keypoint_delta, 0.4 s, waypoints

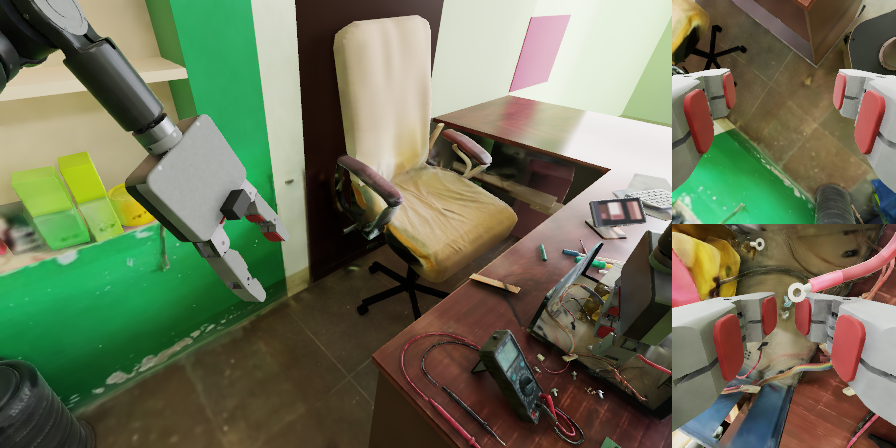R 531 562 379, 21 96 16, -51 25 -82, 25. L -123 392 428, 33 93 18, -24 27 -93, 106. Base. Camera 607, 0 58 82, 100 0 0

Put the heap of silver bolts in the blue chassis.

R477479486500499506496501498 L501500500499500500498499500 B500500500
